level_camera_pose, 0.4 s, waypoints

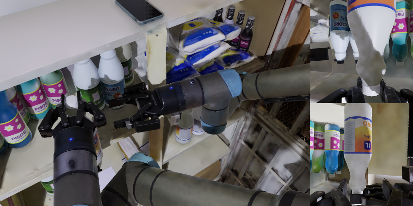R -99 508 424, -96 7 -28, 28 0 -96, 65. L -189 452 421, -26 5 97, -97 0 -26, 30. Camera 712, 0 74 67, 100 0 0
R475627356404507472528500404065 L453613355474505597403500474030

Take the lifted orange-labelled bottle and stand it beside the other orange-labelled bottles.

R471627355404507472528499404066 L456614353476505597403500476000
